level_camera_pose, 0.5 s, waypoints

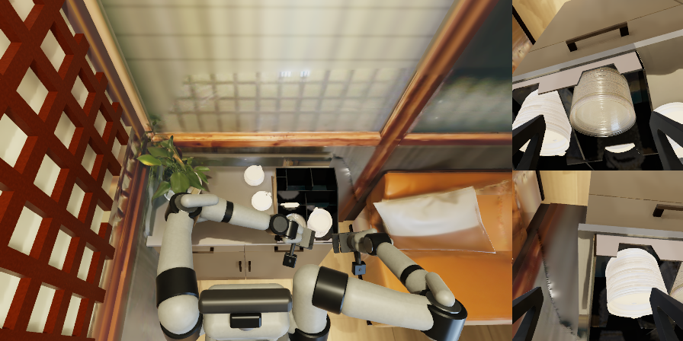R 355 1106 365, -4 94 35, -99 0 -12, 89. L 163 1103 378, 8 97 24, -96 2 27, 89. Camera 1237, 2 85 52, 100 -2 0
R589777341496594535401500488089 L541776344508597524404502527089

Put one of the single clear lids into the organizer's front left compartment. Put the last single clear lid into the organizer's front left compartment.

R589777341496594535401500488090 L539773343507597524403500524090
